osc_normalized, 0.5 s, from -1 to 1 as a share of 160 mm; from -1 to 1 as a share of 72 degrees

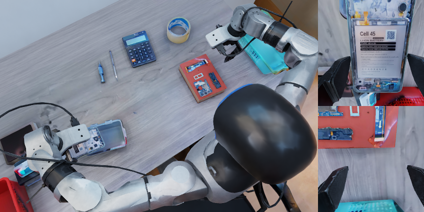R 291 -249 97, 3 21 -98, 99 -14 0, 82. L 262 360 106, 0 1 -100, -100 7 0, 74. Camera 47 167 791, 26 -16 -95, -54 -84 0

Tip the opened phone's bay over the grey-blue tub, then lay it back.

[0.000, 0.000, 0.000, 0.000, 0.000, 0.000, -1.00, 0.160, -0.125, 0.145, 0.201, -0.051, -0.244, -0.36]
